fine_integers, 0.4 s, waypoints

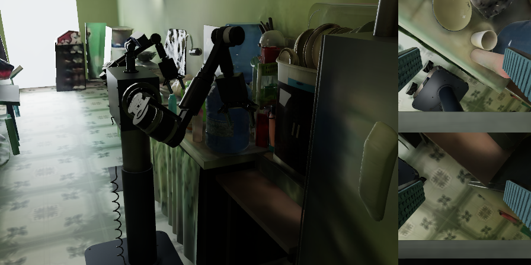R 308 -496 455, 29 -1 -96, 62 -76 20, 84. L 380 470 364, 31 -25 -92, 59 -71 39, 84. Camera -332 -1656 908, 35 87 -34, 93 -37 0
30815,-49557,45541,28188,10363,4182,8440,38013,47037,36392,26020,9644,2914,8440

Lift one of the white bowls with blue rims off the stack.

30815,-49557,45541,28188,10363,4182,8440,41442,52251,22045,23838,11785,3079,8440
